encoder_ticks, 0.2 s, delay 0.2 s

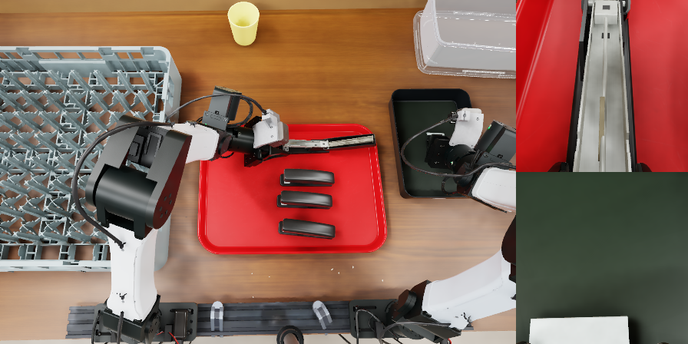R joints -29 108 40 20 -15 -17, 381 -403 19, 69 -7 -72, -10 -99 0, 51. L joints -19 129 66 5 54 54, 371 -34 16, 2 -87 -49, -100 -2 0, 29. Camera 64 30 785, 31 0 -95, -2 -100 0
1718,3274,2504,2275,1881,1850,51,1834,3519,2804,2108,2662,2668,29

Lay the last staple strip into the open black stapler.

1672,3265,2682,2023,1703,1543,32,1829,3517,2792,2120,2666,2660,0
